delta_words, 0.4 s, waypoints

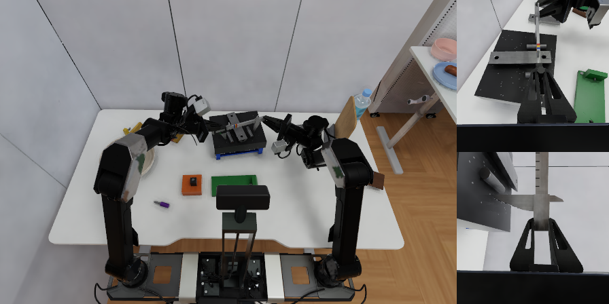R 146 695 606, -85 -1 53, 1 -100 0, 20. L -27 672 554, 85 42 31, 34 1 -94, 9. Camera 853, 1 83 56, 100 -1 0

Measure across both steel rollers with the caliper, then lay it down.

R left 12 down 3 near 5 tipaway 0 close 20 L right 15 down 3 away 5 tipaway 0 close 9
